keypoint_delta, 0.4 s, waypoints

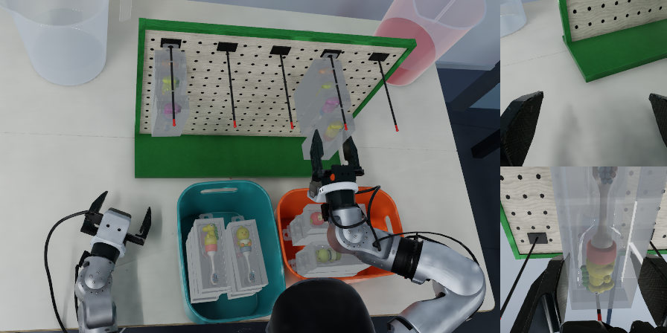R 307 699 393, -11 -8 99, -99 0 -11, 48. L -30 922 317, 24 25 94, 96 9 -26, 82. Camera 978, 21 89 41, 97 -23 0

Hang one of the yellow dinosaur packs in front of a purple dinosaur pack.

R500498519462499496543499505 L500500500
